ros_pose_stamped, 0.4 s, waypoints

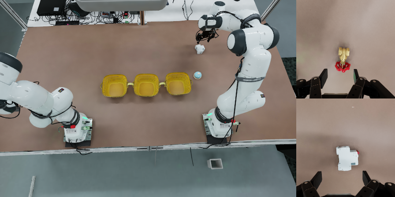R 633 -493 116, -3 2 -100, 18 -98 -2, 87. L 155 776 102, 21 -35 -91, 86 51 0, 60. Camera -303 -4 1197, 37 -1 -93, -3 -100 -1
right_pose: {position: {x: 0.6327, y: -0.4931, z: 0.1159}, orientation: {x: -0.996, y: -0.089, z: 0.015, w: 0.009}}
right_gripper: {position: 0.0870}
left_pose: {position: {x: 0.1553, y: 0.7765, z: 0.1019}, orientation: {x: 0.482, y: 0.851, z: -0.102, w: 0.181}}
left_gripper: {position: 0.0603}

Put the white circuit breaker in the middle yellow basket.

right_pose: {position: {x: 0.6427, y: -0.5023, z: 0.1012}, orientation: {x: -0.994, y: -0.111, z: 0.003, w: 0.002}}
right_gripper: {position: 0.0872}
left_gripper: {position: 0.0598}
